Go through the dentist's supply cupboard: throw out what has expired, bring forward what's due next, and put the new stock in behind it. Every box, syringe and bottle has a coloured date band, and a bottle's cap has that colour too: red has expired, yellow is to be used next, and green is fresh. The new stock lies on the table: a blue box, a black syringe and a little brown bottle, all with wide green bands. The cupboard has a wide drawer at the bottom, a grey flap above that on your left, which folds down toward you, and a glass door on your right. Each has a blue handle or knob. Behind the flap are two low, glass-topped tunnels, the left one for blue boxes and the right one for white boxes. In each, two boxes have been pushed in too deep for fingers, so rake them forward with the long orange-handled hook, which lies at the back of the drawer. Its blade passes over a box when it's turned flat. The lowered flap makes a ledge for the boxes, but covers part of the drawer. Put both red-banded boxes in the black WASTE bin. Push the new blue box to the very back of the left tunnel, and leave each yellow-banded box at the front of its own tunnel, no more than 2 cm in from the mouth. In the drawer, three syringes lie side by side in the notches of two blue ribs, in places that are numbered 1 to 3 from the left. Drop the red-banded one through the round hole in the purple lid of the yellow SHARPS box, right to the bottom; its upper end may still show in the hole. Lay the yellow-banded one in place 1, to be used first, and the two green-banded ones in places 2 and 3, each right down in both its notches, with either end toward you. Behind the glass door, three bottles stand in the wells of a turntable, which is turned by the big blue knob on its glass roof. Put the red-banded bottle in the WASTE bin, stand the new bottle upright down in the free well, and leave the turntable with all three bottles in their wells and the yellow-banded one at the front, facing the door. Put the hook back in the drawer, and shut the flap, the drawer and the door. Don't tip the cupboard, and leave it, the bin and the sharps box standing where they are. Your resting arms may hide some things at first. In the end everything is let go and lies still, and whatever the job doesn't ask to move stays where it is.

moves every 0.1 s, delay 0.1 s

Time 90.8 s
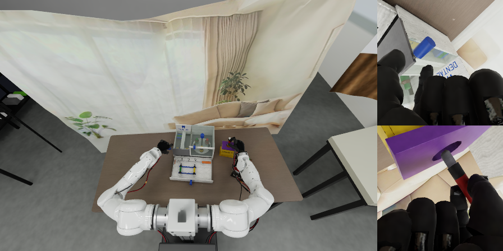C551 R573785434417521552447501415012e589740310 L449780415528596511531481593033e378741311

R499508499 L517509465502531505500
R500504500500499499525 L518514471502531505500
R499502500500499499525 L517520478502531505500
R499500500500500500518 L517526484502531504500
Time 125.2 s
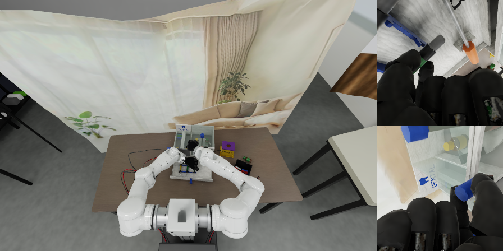C551 R500770415512595529555518419016e580738324 L500816393511599495599489491011e423740343

L499504498500500500517
L500503498499501500512
L500502499
hold
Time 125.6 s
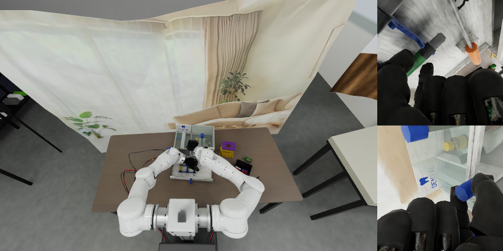C551 R500770415512595529555518419016e580738324 L500817393511599494599489491021e423740343

L498502500
L499502500
L499501500
hold
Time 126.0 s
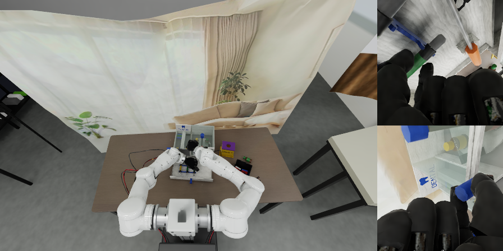C551 R500770415512595529555518419016e580738324 L500818393511599495599489491021e424740343

hold
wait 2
L500494500
L499488500
L497471497501499500500
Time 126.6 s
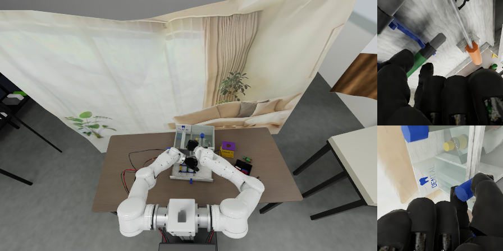C551 R500770415512595529555518419016e580738324 L500817393510599494599489490021e422739343

L497458494502499500500
L494460479510498500500
L491470467516496501500
L484484451522493503491
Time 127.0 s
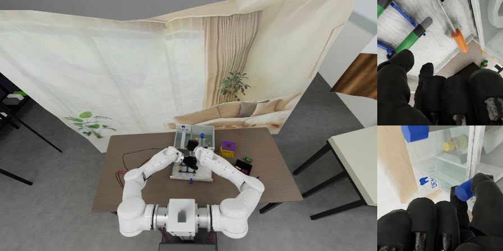C551 R500770415512595529555518419016e580738324 L496804389507600505600493494021e405739338

L483489446527492503491
L482493441527493503491
L482494442527492503500
L483497443525492504500
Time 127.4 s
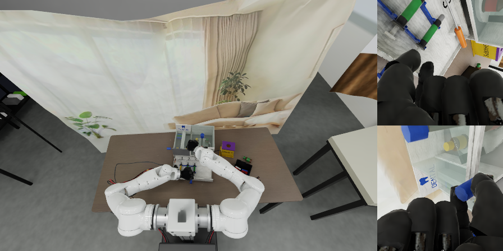C551 R500770415512595529555518419016e580738324 L487801372498590544600499506010e382742317

L482499443523493504500
L488500457516495502492
L493502469508497501492
L497500487504498500500
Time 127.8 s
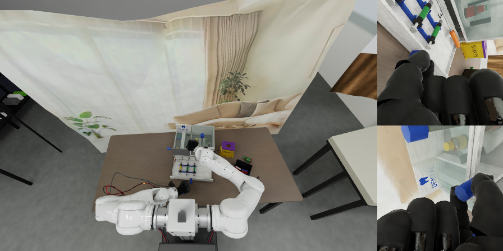C551 R500770415512595529555518419016e580738324 L480800355489572569599500516000e374741303

L498501494
hold
hold
hold
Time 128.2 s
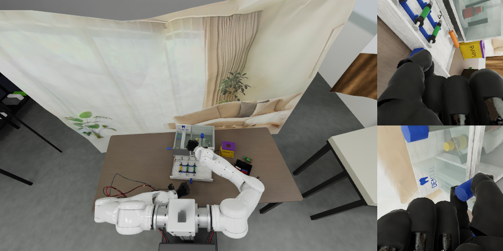C551 R500770415512595529555518419016e580738324 L479800353489571570599499517000e374741302

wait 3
L504507501
L508515503
L517533505
L523546506
L520543508
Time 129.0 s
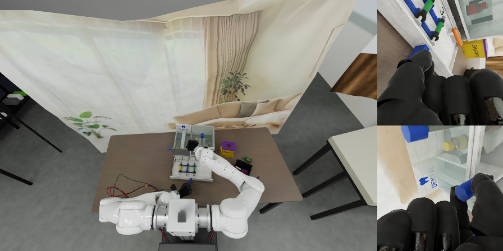C551 R500770415512595529555518419016e580738324 L485808355489570570599498517000e379746303

L514533511
L508517515
L503506516
L501501521
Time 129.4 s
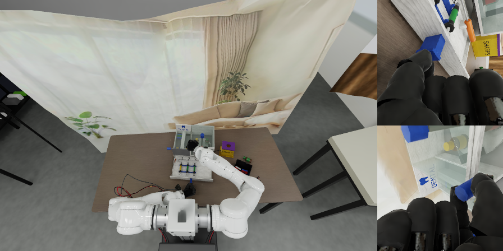C551 R500770415512595529555518419016e580738324 L490819358489571570599499517000e387752305

L502500526
L502499535
L502499541
L502499547
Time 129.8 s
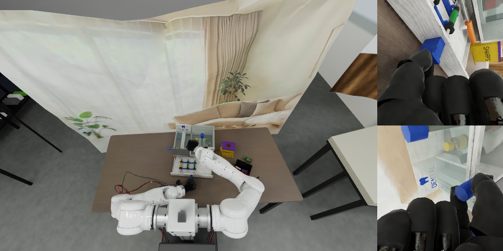C551 R500770415512595529555518419016e580738324 L491819368489571570599499516000e390753310

L502499550
L502499551
L502499551
L502499548
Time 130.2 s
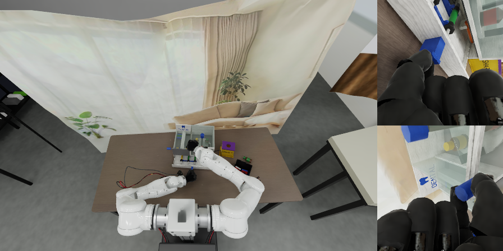C551 R500770415512595529555518419016e580738324 L493819387489571570599499516000e396753317

L502498544
L501498536
L501499530
L501499523
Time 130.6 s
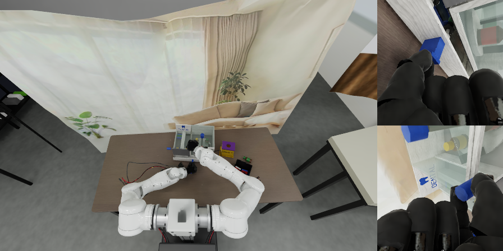C551 R500770415512595529555518419016e580738324 L494819402489571570599499516000e403752324

L500499518
L500499512
L500499508
L500499504
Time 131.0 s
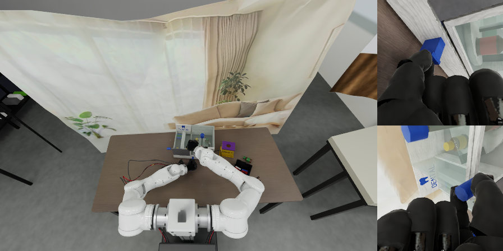C551 R500770415512595529555518419016e580738324 L495819407489571570599500516000e406751327

L500499503
L497497499
L495495494
L492492486
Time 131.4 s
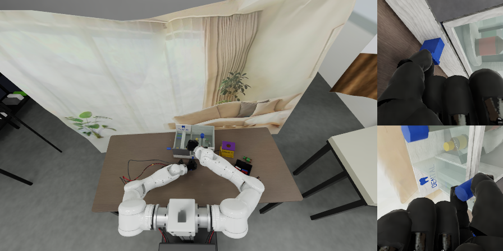C551 R500770415512595529555518419016e580738324 L494819407489570570599499517000e405751327

L491491479
L492492481
L495494486
L498497493
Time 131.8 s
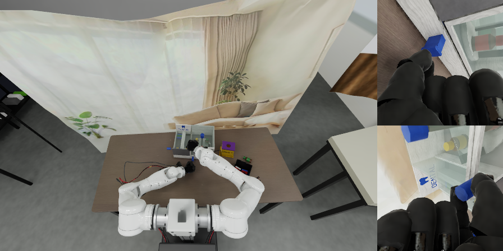C551 R500770415512595529555518419016e580738324 L490816400488570570599499517000e399750323

L500499498
hold
hold
R501500494499502499490 L490495497497499500514
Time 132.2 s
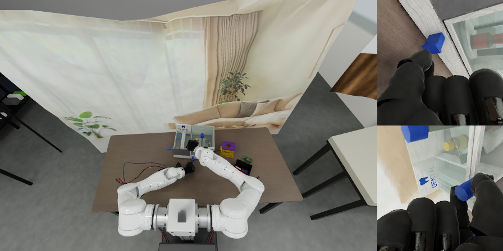C551 R500770415512595529555518419016e580738324 L490815399489570570599499517000e396750322

R501501488499503499490 L481490495496499500508
R505501474497507498490 L463479492494497499521
R508501462495511497490 L451472487491496497516
R513501458494512497490 L444467486491495497526
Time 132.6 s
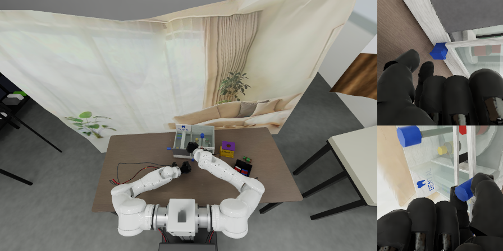C551 R500771408516596525549514414016e580740322 L479810396487576564598500520016e388745319

R517501459494512497490 L445466485492495497519
R523500462494512497490 L444466484492496497528
R527500464494512497490 L442466485491496497520
R532500467494513498490 L443466486491495498526
